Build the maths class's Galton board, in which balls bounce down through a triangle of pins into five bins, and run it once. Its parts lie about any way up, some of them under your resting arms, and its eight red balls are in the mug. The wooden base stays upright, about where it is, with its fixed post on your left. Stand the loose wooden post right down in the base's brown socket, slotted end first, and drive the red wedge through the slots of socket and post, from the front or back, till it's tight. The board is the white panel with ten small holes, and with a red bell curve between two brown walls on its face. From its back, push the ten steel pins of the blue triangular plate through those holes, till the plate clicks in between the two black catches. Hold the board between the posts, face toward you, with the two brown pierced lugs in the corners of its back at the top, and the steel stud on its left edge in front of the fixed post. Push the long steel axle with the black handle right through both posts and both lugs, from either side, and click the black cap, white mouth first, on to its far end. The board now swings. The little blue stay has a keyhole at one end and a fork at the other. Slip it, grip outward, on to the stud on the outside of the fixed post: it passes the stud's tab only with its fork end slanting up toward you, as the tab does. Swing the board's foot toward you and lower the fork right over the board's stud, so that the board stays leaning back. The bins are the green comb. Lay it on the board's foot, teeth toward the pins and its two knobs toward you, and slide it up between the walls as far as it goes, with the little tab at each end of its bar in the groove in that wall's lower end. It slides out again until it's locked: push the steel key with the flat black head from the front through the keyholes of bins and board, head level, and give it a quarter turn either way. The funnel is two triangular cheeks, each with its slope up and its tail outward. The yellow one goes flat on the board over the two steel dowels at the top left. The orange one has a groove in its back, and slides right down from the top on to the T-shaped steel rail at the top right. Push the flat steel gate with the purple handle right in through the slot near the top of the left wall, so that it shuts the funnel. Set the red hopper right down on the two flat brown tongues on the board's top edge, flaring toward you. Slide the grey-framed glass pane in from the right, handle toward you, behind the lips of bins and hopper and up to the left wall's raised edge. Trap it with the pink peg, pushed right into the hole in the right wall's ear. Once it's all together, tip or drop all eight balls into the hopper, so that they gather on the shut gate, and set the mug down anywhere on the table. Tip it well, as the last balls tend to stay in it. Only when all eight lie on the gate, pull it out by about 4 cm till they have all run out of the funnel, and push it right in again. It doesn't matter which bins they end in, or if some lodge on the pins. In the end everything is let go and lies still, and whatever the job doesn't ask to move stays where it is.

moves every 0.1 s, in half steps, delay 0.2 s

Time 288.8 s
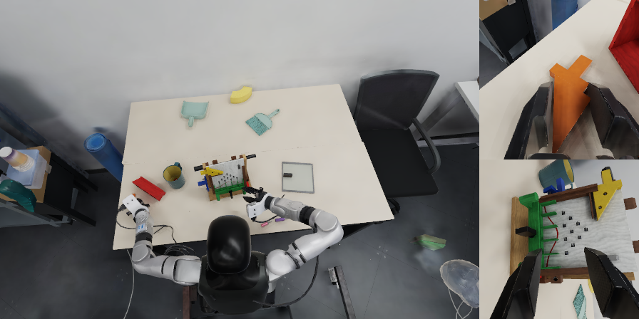C561 R499740343420538547492416553040e566696297 L375775348442550564574500567032e415729278

hold
L502474499
L504446498
L537430494511510504490
L567426492520518508490
L585430497525524510490
L586432503529524510490
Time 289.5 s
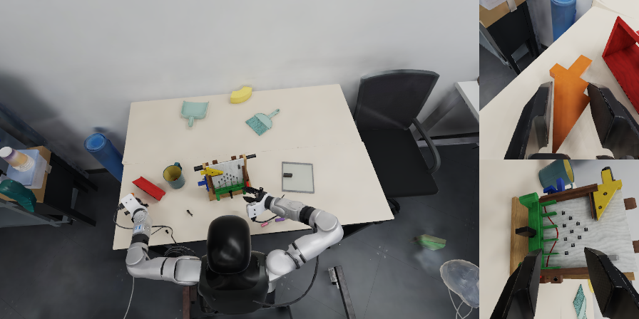C561 R499740343420538547492416553040e566696297 L379767345443547568578503563032e413724274

L577440503528522511490e496490469
L575440500527522514490e498494472
L575436500527522514490
L575440500525522515490
L576444497525524515490
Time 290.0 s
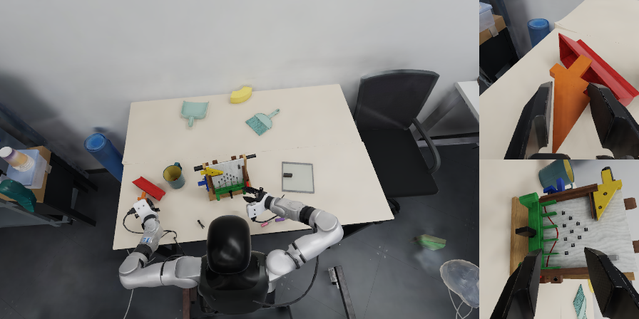C561 R499740343420538547492416553040e566696297 L396757343453531582587502549032e412719266

L579450494523526516490
L573460490519524513490
L578466487517528512490
L582472486517530512490
L571478486514526511490
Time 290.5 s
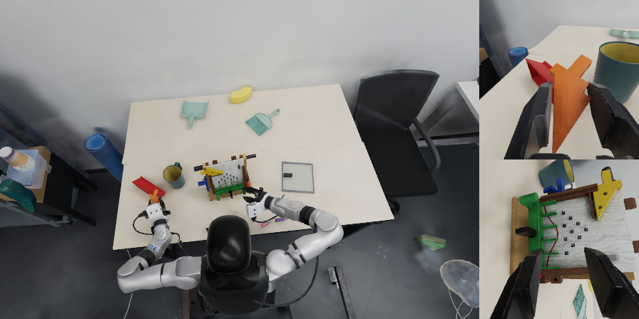C561 R499740343420538547492416553040e566696297 L412748341466514593594505534032e412718264

L573484485514528511490
L580492482512532512490
L567494483509526509490
L569496483509528509490
L577500481509532509490
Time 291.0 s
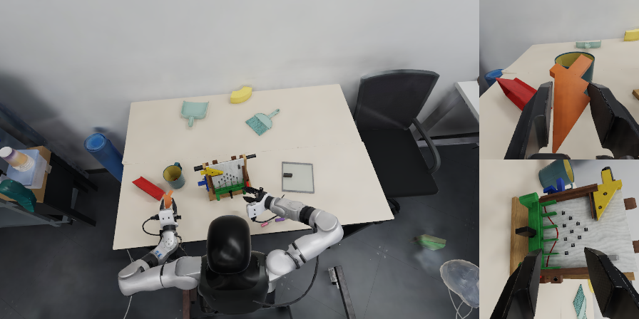C561 R499740343420538547492416553040e566696297 L427745339486502599598513514032e412720262

L565502482506528508490
L567500483507530510490
L576500482508532512490
L566500484506526508490
L568502485507526510490
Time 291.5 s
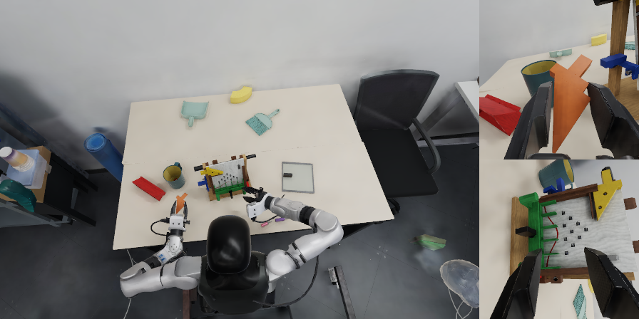C561 R499740343420538547492416553040e566696297 L441745336508496600597521493032e413723261

L577500485508530512490
L565500487507526510490
L567500492509524514490
L575496500512526516490
L564496500510520515490
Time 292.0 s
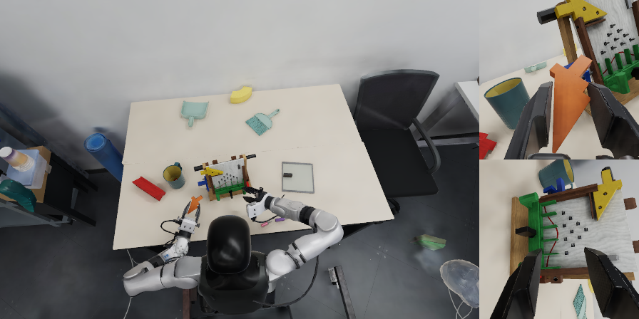C561 R499740343420538547492416553040e566696297 L455745334527491596592532477032e414728263

L564498505510518517490
L572494512515520522490
L558492510512516516490
L552496511511514519490
L553494514513512518490
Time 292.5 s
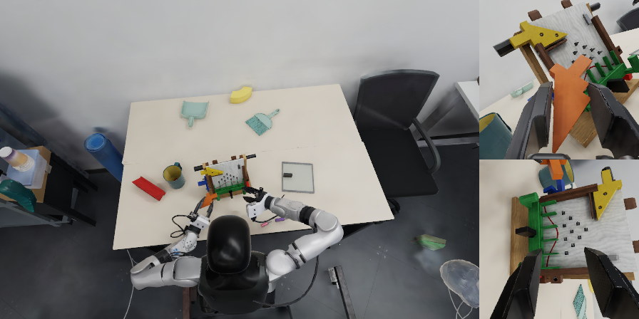C561 R499740343420538547492416553040e566696297 L469743338543486589581549468032e416734268

L555490518515512517490
L533500509506506513490
L527500505504506509490
L528496507506506508490
L530490508508508507490
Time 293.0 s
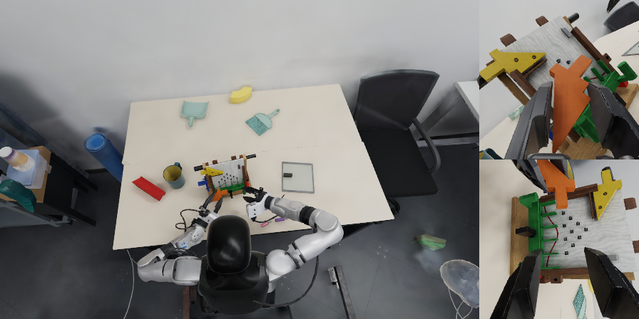C561 R499740343420538547492416553040e566696297 L477743341550486585572561468032e419738274

L525496506505506506490
L521494503504504505490
L519494502506504504490
L519494502506504504490
L521492503506506504490
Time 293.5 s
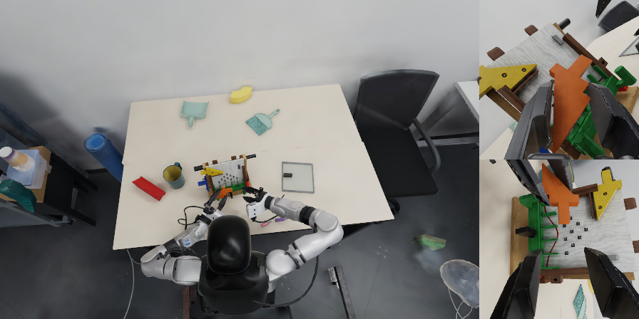C561 R499740343420538547492416553040e566696297 L482742344554485583567567468032e421739277

L519492502504504503490
L511494499
L507494497
L506492495
L506492495
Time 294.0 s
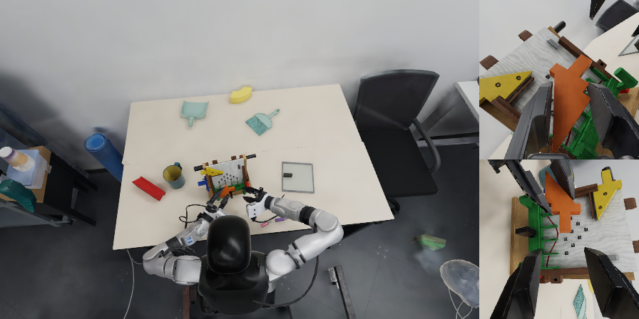C561 R499740343420538547492416553040e566696297 L484742345556485581564570469032e422740279

L506492495
L506492495
L505494496
L503496496
hold
hold
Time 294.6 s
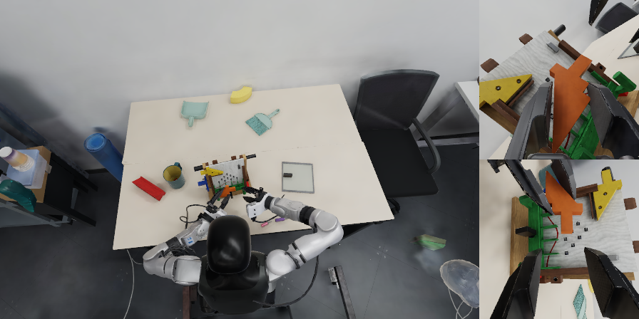C561 R499740343420538547492416553040e565696297 L485741344557484581565569468032e422740279

hold
R483498506501500502491
R468496511499498503491
R472494511500500504495
R479494517
R479498517
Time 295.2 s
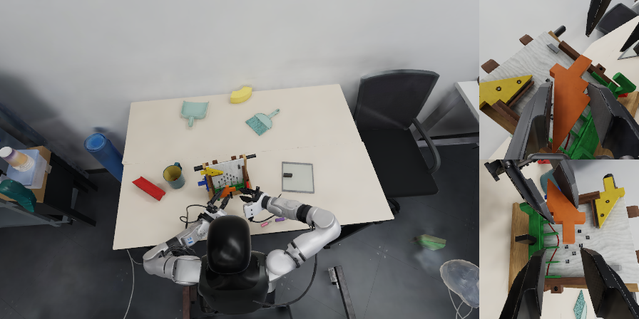C561 R495740343419537545491416553031e563696300 L485741344557484581565569468032e422740279

R483500515
R487500515501502502495
R489504514500502500495
R488504512
R491504513
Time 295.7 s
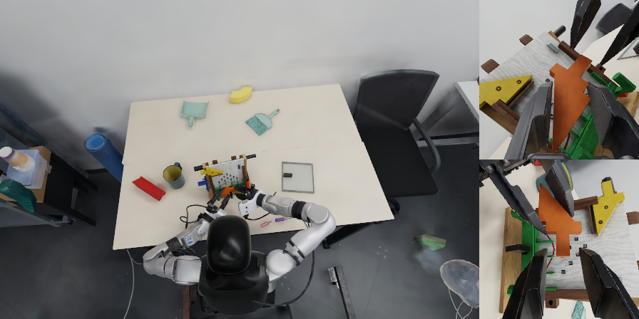C561 R490741345418537545491415553027e560696304 L485741344557484581565569468032e422740279

R491504513
R491506513
R494502512
R500500509
R503498505
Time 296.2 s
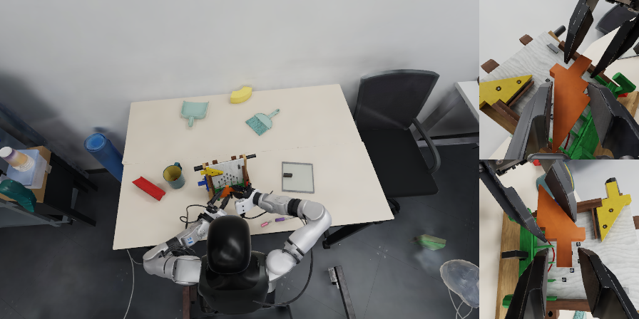C561 R488742346419537545490416553027e558697306 L485741344557484581565569468032e422740279

R502500504499502503473
R502500504499502503473
R501500502501502502487
R501500502500502500488
R501500502500502500488
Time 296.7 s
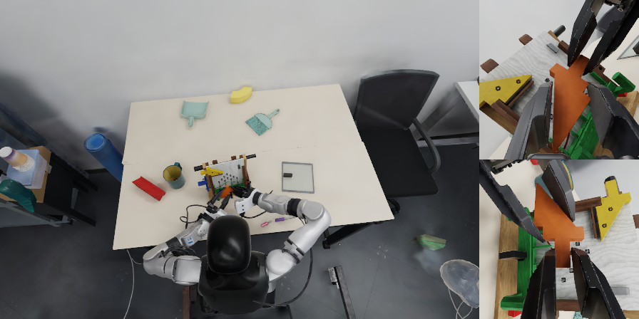C561 R488742347419536545491415553014e558697307 L485741344557484581565569468032e422740279

hold
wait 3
L500500500500500500514
L500500500500500500514
L500500500500500500511
R496498497
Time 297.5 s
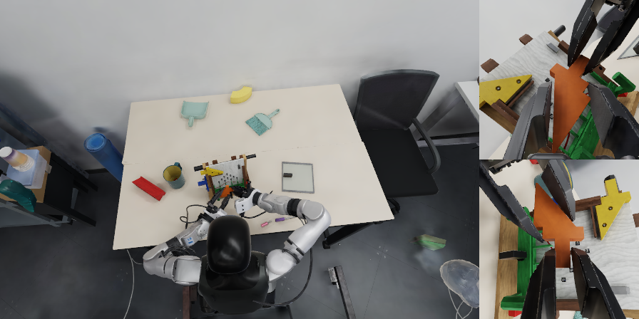C561 R488742347420537547492416553014e558697307 L485741344557484581565569468043e422740279

R496498497
hold
hold
L483506477
L467512454
L468508456
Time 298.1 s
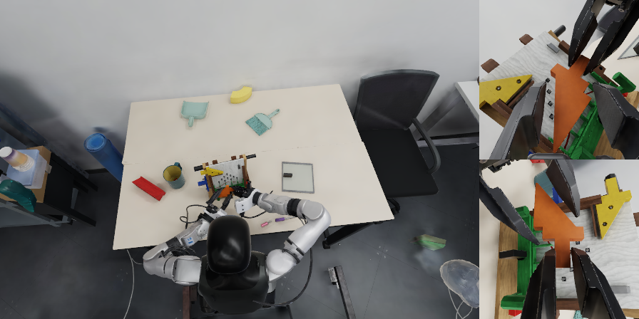C561 R488742347419537546492416553014e558697307 L484741343556484581565569468044e421739278

L485510459490506498500
L495522456478508500500
R519478511507498501490 L505536460464510504500
R537456522514496502490 L518538467460510504500
R531464519513496500490 L514530482470506503500
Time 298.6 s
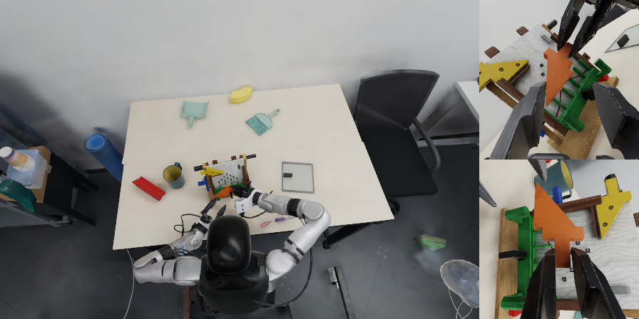C561 R489741348419536547493415553014e559697306 L480746333560493580562566459044e417734272

R528464518513494500490 L513534481467506505500
R533458522516494501490 L517542479461508505500
R540448537519494502490 L529546473454510506500
R532452540519494502490 L537544471452512507500
R525456543517496503490 L553540466453514509500
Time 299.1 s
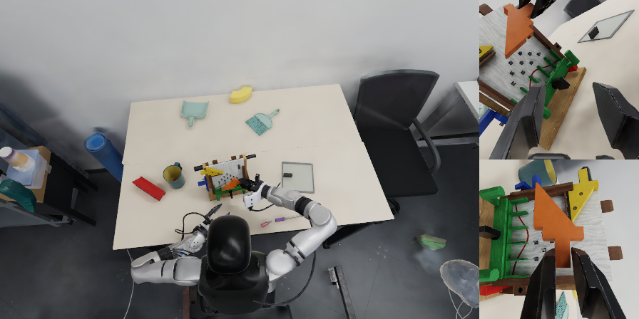C561 R497732354417529548493410542014e561696303 L485752328565515575557555439044e417733273

R523464544516496501490 L562538462452516512500
R520472542513498500490 L572532461457516512500
R516474539512498501490 L572528461462516514500
R514476533510500502490 L569526463467516514500
R514478533508500503490 L567528464469516515500
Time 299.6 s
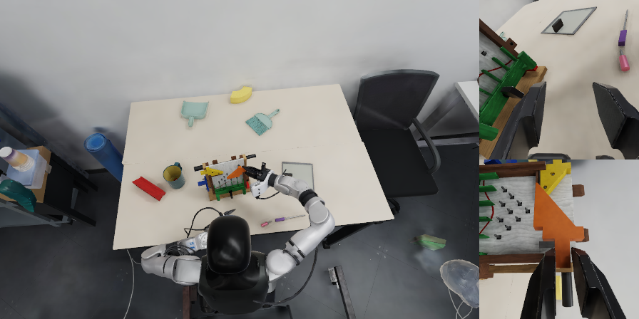C561 R501725363415523548492405531014e560697305 L500755323572536559548536420044e425740283

R515476535508500503490 L569524467472514516500
R515474535509500505490 L569522474472514516500
R512478525506502504490 L568524476471514518500
R509484514504504503490 L566526480471514518500
R505490506 L564526481475514516500e572480543
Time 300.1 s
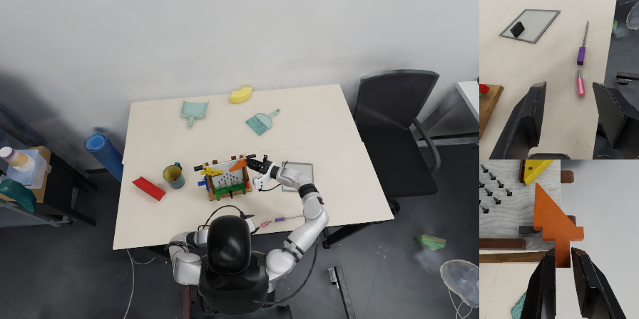C561 R503722369414520547491404525014e557699308 L518756317576550542536522409044e444747296

R504492505 L554538501474516519500e542462551
R504490505 L547544511474516519500
R504490505 L541542516474514515500
R503492505 L526528512485508510500
R502494504 L517524516488504508489
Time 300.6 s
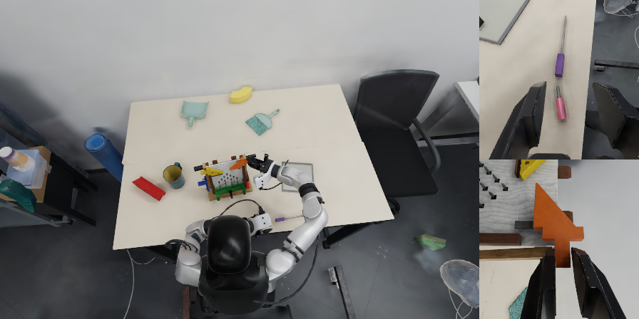C561 R503721369415520548492404525014e557699308 L530762317573565523523509403044e457743305

R502496504 L514520515490506507489
L511520519492506506493
L510516515494504505500
L509514514495504504500
L508512516495504504500
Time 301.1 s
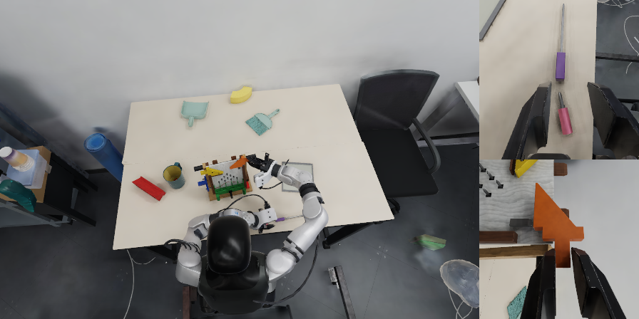C561 R504721370415519549493403525014e557699308 L533767321570569516520502402034e459739308

L510510513495504504500
L509510514495502504500
L507506510
L504502509
L504498505
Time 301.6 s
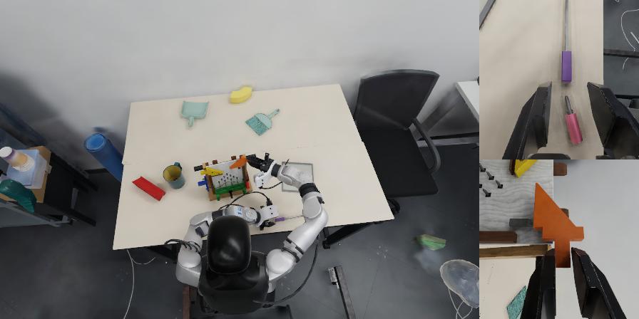C561 R504721370415519549493403525014e557699308 L534769323568572512518500402034e461737309

L505496502
L505496502
L504496503
hold
hold
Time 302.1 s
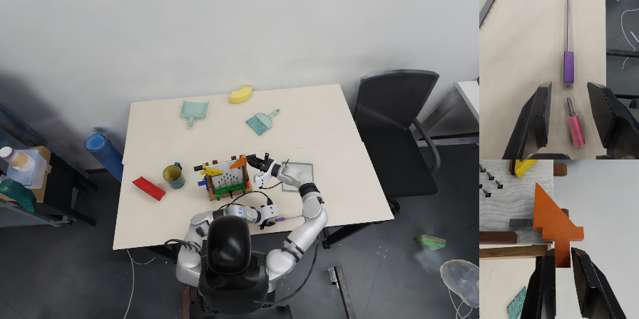C561 R504721370415519549493403525014e556699309 L534769324568572512518500402034e462737309

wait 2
R498504505 L512510501500502500495
R496506511 L522518500500502500495
R497508512 L521520503
R502508510 L518520505
R502506508 L514518507
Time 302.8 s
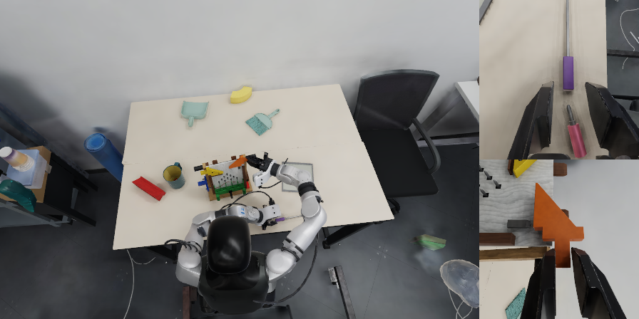C561 R503721371415519548493403525014e555700310 L538771324569572511517499401029e464736309

R502506508 L513516505
R501506506 L509512505
R504504503 L508510503501500502495
R503504501 L510510502501500502495
R503506501 L512512501
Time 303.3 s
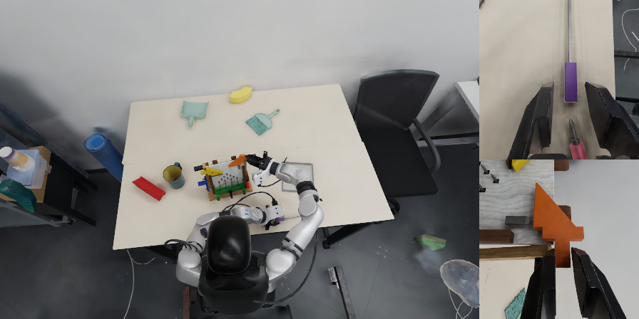C561 R502721372415519549493403525014e554701311 L540774324568572511517500401027e467737309

R503506501 L508510503
R503504501 L504506503500500500475
L500502500500500500475
L502500499500502500489
L501500497500502500489
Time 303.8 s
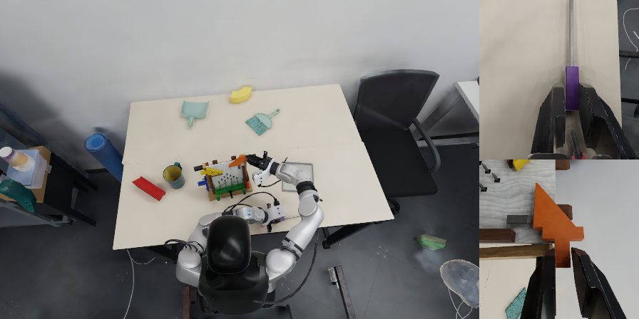C561 R503722372415519549493403525014e554701311 L542776325568572512517500401012e468737308

L500500500500500500489
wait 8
R502504499
R501506497
R501508497
R500512496
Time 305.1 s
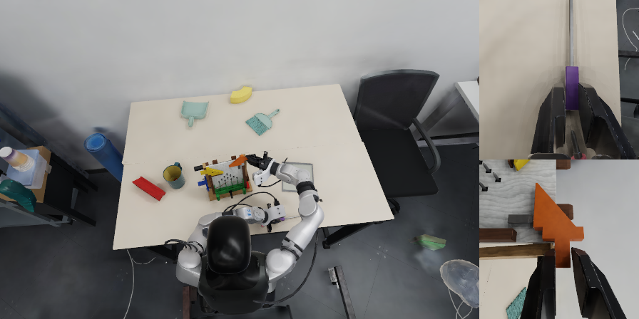C561 R503722372415518549494403525014e554701311 L542776325568572511517500401012e468737308

R503514496
R502514495
R501510497
R501508497
R501506497
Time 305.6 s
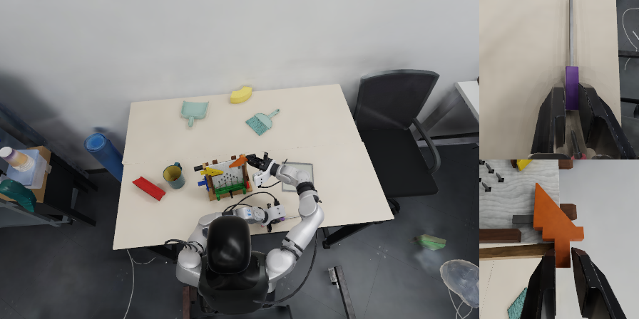C561 R503724372415518549494403525014e554702311 L542776325568572511517500401012e468737308

R501506497
R501506497
R499504498
hold
hold
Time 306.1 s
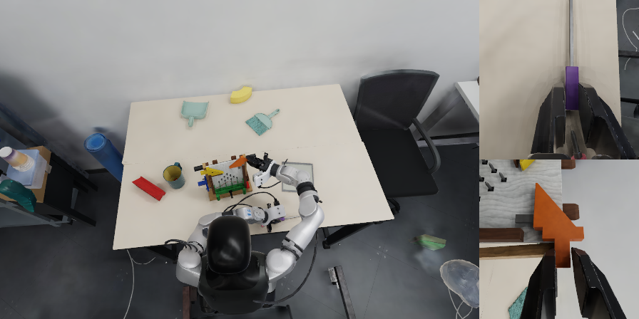C561 R503724372415519549493403525014e554702311 L542776325568572511517500401012e468737308

hold
hold
R501508497
R501514497
R501516497
R501518497
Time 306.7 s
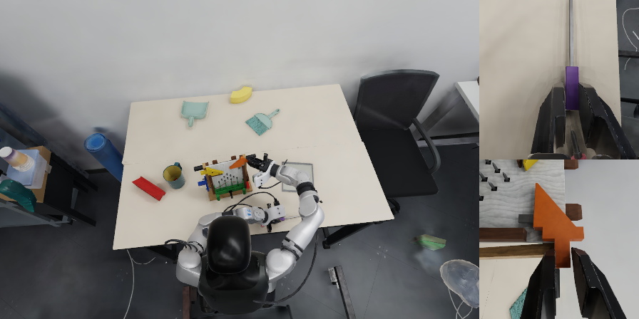C561 R503725371415519549493403525014e555702311 L542776325568572511517500401012e468737308

R501518497
R498518496
R499516498
R499512498
R499506498
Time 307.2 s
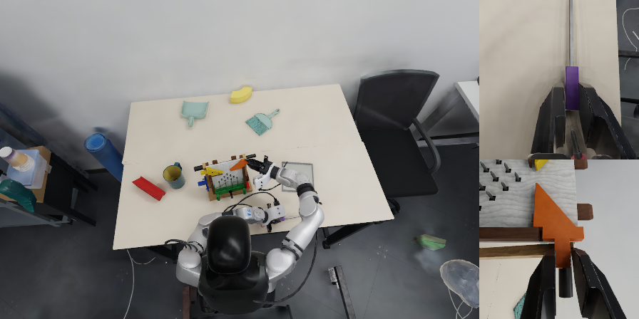C561 R503728371415519549493403525014e555703311 L542776325568572511517500401012e468737308

R500506500
R500506500
R500504500
R500506500
R500506500
R500504500
R500504500
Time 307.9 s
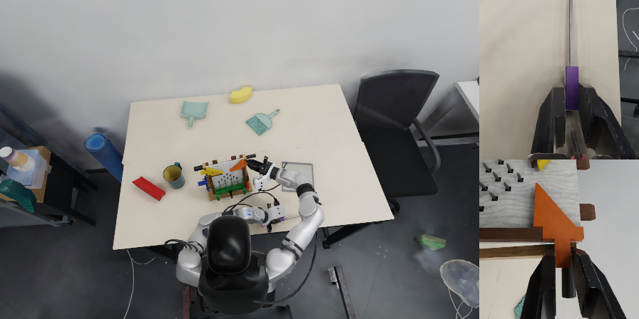C561 R503729371415518549494403524014e555703311 L542776325568572511517500401012e468737308

R500504500
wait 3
R500502500498500501515
R500500500500500500515
R499498498501500502511
R498488501
R526482490502502504500
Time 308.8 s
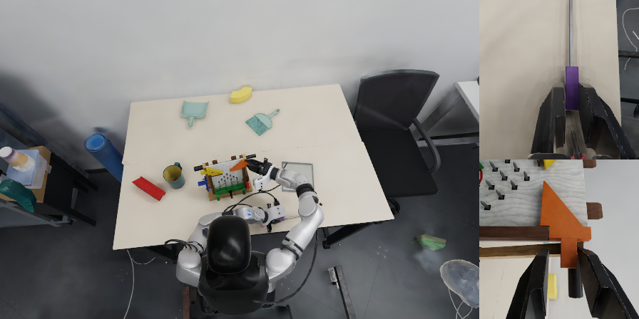C561 R503730371415520549492404526026e555704311 L542776325568572511517500401012e468737308

R555478481499504503500
R542482480
R529480501487508506500 L497474499
R534474524478516510500 L496446500
R542464538476524516500 L475434503501500497490
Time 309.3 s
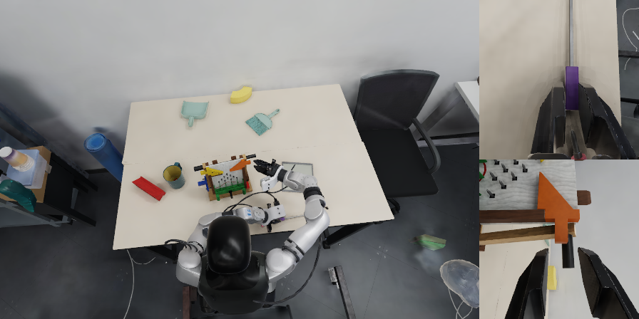C561 R511729368416521550493405529027e559702307 L542775325568573511517500401012e467736309

R539464539478524515500 L456436505503498492490
R532470536481522511500 L449444504503496492490
R532470534481522511500 L448446498501496488490
R532474531483522510500 L443450501503496488490
R533474533482522513500 L434450505505496487490
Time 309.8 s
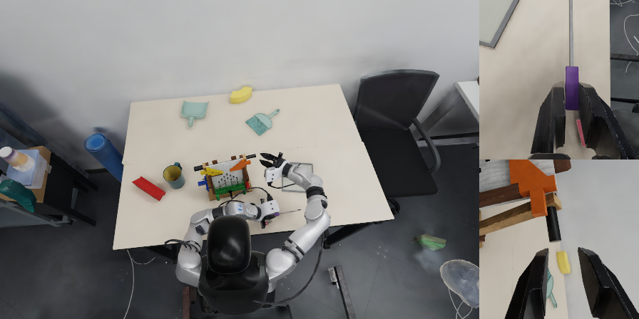C561 R518724376424525559506411546027e559701307 L533762326571569514519501402012e459735311

R522478523489516510500 L461464501502500490490
R518478520492516511500 L461464501502500490490
R519482517487516510500 L451462503502498490490
R523484520484520512500 L435454507505496487490
R516484515490514511500 L461466501504498489490
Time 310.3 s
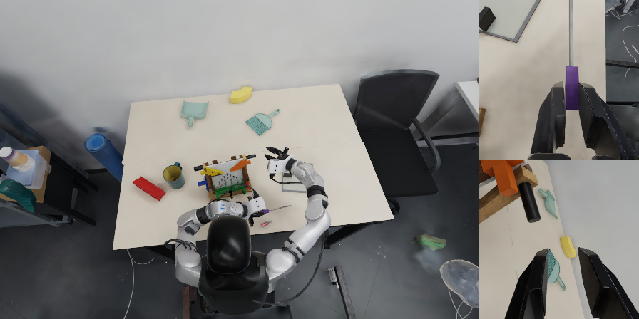C561 R524722380431529566518418555027e559700307 L520754328575564519523502403012e447734309

R514490511492514511500 L461464503508500489490
R516492510490518511500 L451460508513502490490
R519496511486522513500 L433456512517502490490
R512496507492514511500 L460466508514502491490
R512504506490516511500 L461464512520504491490
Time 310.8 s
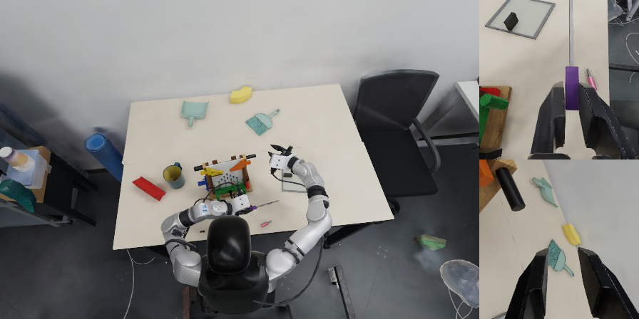C561 R528722383438531572531426559027e560699305 L507747329578558523524507403012e434732304

R514504502489520514500 L450462515524506491490
R513508500487522515500 L437462521530504493490
R512516497486526518500 L440456518536508492490
R512526492484528518500 L436454519540512492490
R507520492489522514500 L451464519533508495490
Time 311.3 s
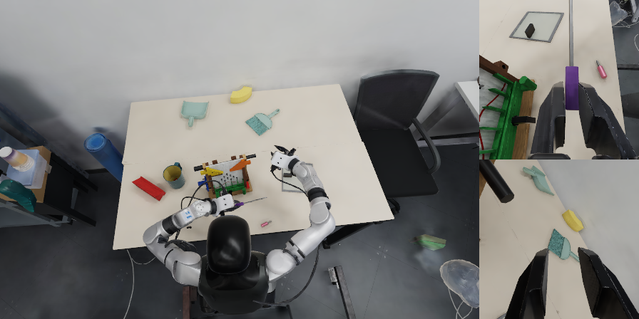C561 R531725383446533577546435560027e562697303 L495741331582550528521520404012e422728294

R506524488490522516500e515508484 L450462521536508496490
R506530484491528518500e516510482 L440462522539508495490
R503518488493522514500 L446470521532506498490
R496516486493520514500 L444466522535504499490
R504528485491524518500 L433468523538504502490
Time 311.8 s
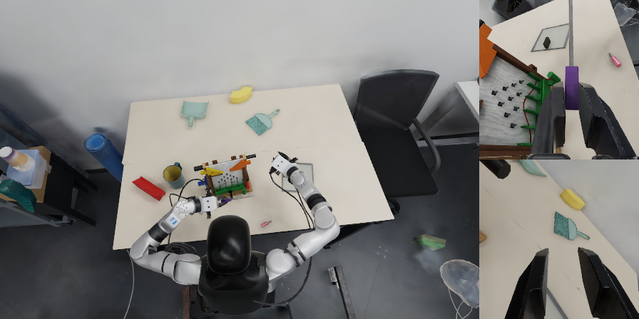C561 R533732379458536583564447555027e565698299 L484735334586539533515542411012e415725283

R504524485492520515500 L441478519531500501490
R504526485492522515500 L437478521534498506490
R507532481491528518500 L429482523537494509490
R504528485492522515500 L437486521530492508490
R505530482490524516500 L435488522531488510490
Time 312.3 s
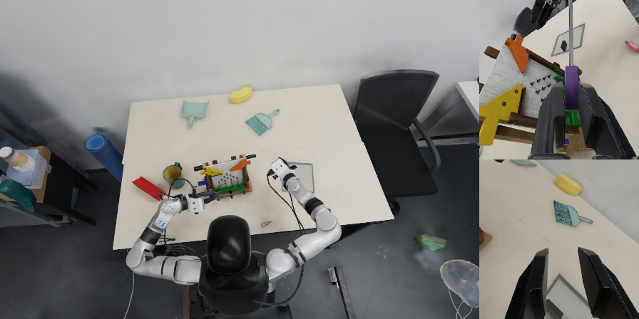C561 R534739376469538587578458546027e566699298 L471731337586532540513562423012e414725277

R508536480488528517500 L426494522533484513490
R509548476483532521505 L416500524535478519490
R509548478484534523505 L417500526538474520490
R511546481484534523508 L420504527536472520490
R517544485483534521506 L419506525534470521490
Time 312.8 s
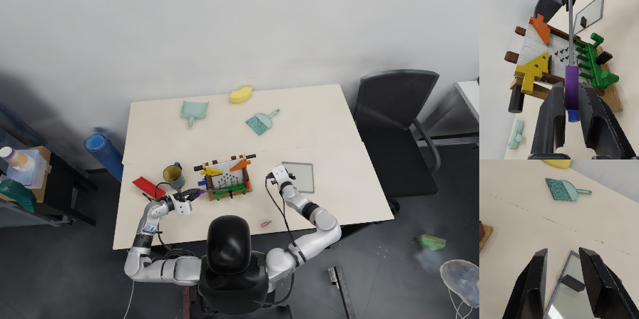C561 R537749371484545588591473530031e566701298 L457731341577529557513580441012e414727272

R524546495482532522509 L419508525533470522490
R531548501479530521506e500528504 L420508523533470522490
R540544510478528519512e500528504 L426508522529472519490
R536534514481524516509 L436508519526476517490
R526520518486518513505 L446508517520480515490
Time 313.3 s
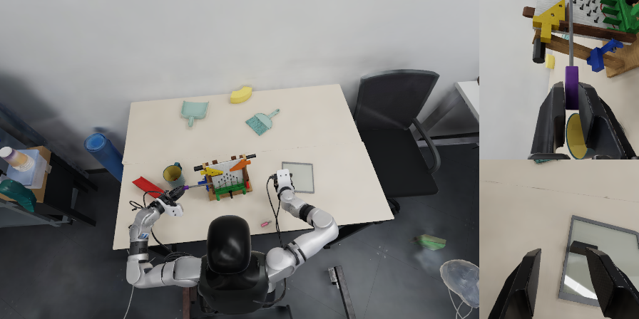C561 R544762368499559581599490508046e565706300 L441734346559522578510593466012e415730267

R519514511492510506500 L465506510511488510490
R518510509494508505512 L485500511505494506490
R513510509494508505512 L497498512
R515510508492508506507 L500502513
R511504510494506505500 L499506512500496500490
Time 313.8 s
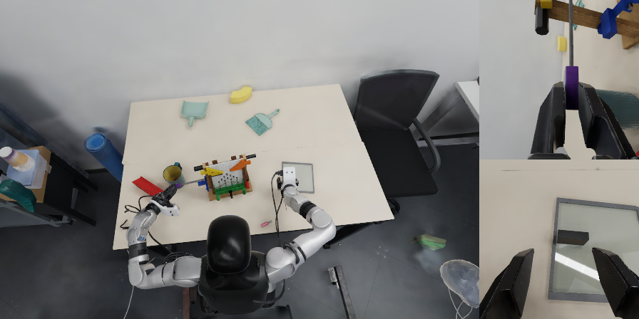C561 R549767370503566575600496499060e565710301 L435734349551518584506597476012e416733267

R510502511496506506500 L498504510
R509504509496506506500 L500504509
R511504508497506504500 L502502508
R511502508497506504500 L502502508
R507500506 L498502505
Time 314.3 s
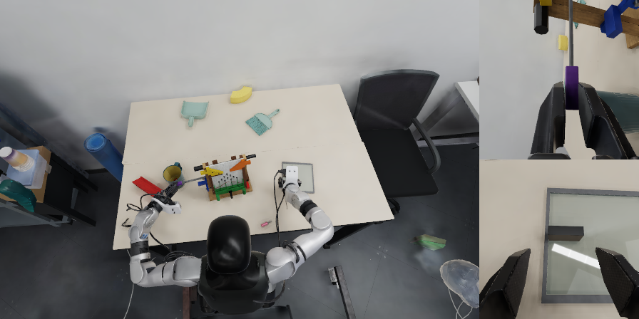C561 R551770372504570571600500494062e564713302 L436735351550518584506597476012e416734269

R504496505 L495502503
R502494504 L495500503
R499494503 L495500503
R499494503 L494500501
R498494501 L496498500
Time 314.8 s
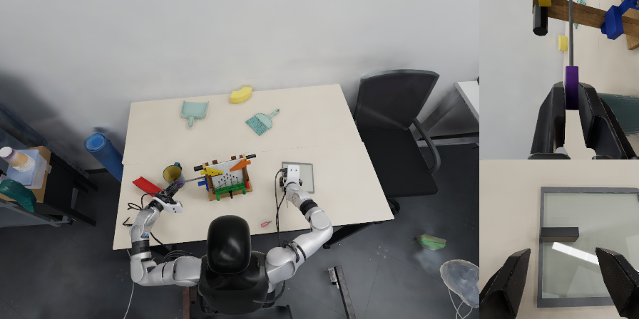C561 R552770372505571570600501492062e564714302 L437735351551518584506597476012e416734269

R498496501 L496498500
hold
hold
hold
hold
